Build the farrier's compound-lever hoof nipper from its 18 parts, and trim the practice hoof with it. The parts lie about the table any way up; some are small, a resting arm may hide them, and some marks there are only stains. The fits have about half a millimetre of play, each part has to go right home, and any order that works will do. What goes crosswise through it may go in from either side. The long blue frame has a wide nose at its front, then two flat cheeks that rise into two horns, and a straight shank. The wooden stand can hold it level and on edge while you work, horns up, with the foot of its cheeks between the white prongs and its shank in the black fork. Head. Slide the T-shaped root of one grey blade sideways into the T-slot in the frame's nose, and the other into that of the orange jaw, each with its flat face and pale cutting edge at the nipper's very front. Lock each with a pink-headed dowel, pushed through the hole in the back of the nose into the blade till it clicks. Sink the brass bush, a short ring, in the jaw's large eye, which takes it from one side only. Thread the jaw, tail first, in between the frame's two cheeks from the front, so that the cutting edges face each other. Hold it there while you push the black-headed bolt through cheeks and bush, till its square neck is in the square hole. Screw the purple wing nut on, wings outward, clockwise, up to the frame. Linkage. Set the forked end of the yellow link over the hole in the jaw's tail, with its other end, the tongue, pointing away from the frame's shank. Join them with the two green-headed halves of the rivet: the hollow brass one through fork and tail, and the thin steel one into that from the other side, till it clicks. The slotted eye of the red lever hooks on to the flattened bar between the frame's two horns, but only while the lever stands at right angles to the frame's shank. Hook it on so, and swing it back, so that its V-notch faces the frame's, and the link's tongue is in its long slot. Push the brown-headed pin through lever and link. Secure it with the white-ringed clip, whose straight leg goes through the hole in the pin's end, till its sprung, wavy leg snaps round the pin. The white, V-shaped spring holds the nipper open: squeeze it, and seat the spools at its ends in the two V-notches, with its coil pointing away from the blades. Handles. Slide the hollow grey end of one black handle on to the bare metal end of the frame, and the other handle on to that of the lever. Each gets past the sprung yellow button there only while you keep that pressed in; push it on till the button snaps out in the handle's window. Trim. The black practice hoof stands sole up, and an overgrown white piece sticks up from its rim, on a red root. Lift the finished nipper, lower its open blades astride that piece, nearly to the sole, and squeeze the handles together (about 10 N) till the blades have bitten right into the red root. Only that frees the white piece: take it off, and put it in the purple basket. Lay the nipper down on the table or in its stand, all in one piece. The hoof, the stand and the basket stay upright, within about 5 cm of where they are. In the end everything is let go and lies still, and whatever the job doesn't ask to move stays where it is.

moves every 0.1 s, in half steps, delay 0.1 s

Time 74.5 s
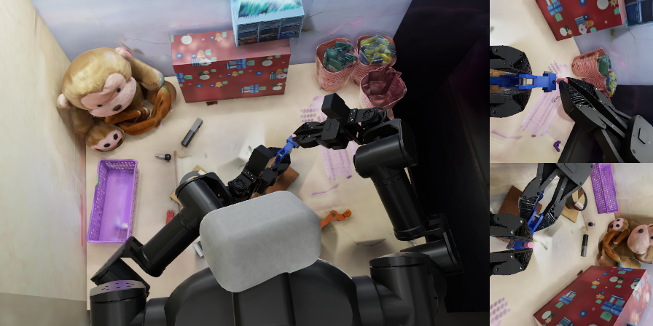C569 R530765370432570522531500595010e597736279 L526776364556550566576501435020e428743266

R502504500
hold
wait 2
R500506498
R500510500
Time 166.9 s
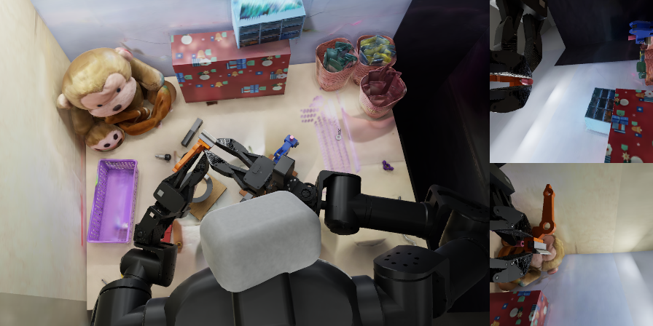C569 R474723347417505556556506583025e613717290 L473731348557459572421499561011e418741224

L504498504
hold
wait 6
L500500500500500502490
L502498500
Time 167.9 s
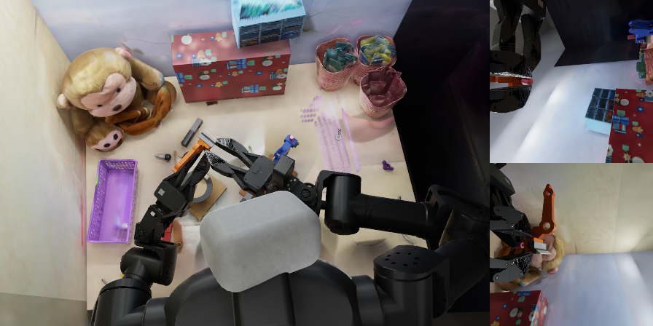C569 R474723347417505556556506583025e613717290 L473731349557460572421498561011e418741225

L502494500
L500494500
L500494500
L500494500
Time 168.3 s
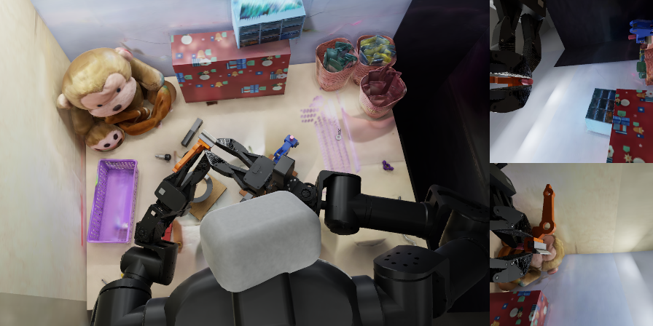C569 R474723347417505556556506583025e613717290 L474730349557460572421497561011e417741225

L500496498
hold
hold
hold
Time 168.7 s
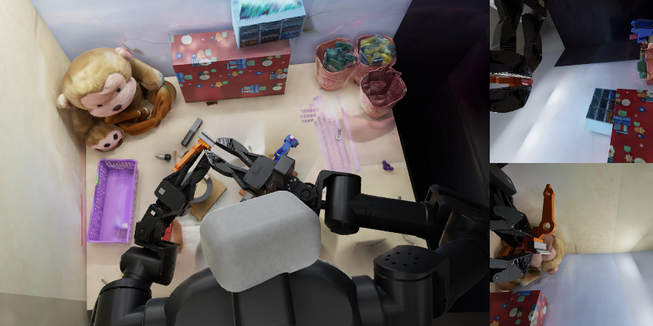C569 R474723347417505556556506583025e613717290 L474729349557460572421497561011e417741225

L500494500
L500490500
L500492498
L502490498
L502488500
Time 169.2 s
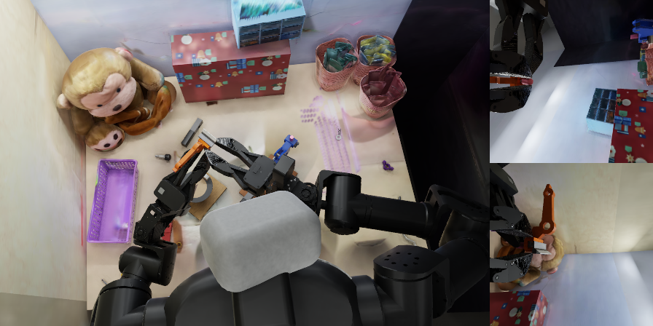C569 R474723347417504556556506583025e613717290 L474728349557460572421497561011e417741224

L502488498
L500490498
L500490498
L500490498
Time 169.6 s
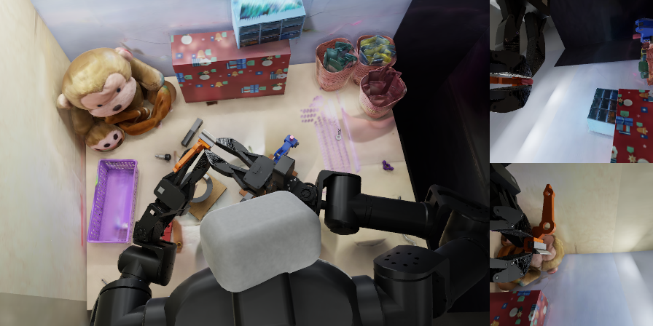C569 R474723347417505556556506583025e613717290 L474727349557460572421497561011e416740224

L500490498
L502492498
L502492498
L500492498
L500492498
L502492498
L500500500
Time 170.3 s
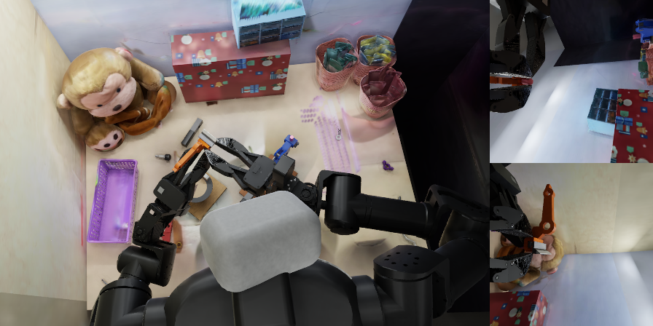C569 R474723347417504556556506583025e613717290 L474727349557461572421497561011e416740224

L500500500
R500504500
R502504500
R502504500
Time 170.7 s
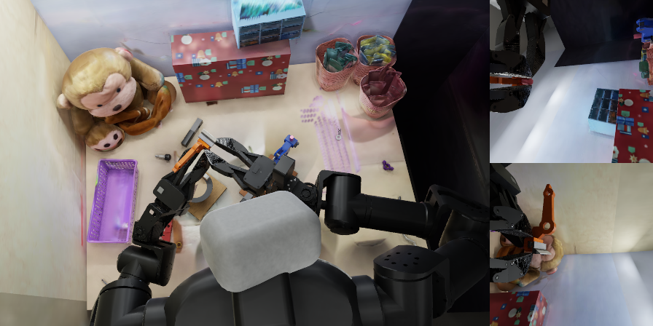C569 R474722347417504556556506583025e613717290 L474726349557460572421497561011e416740224

R500504500 L500500500498500500514
L500500500498500500514
L500500500500500500512
R500496502 L500504500500500500505
R500496502 L500504502
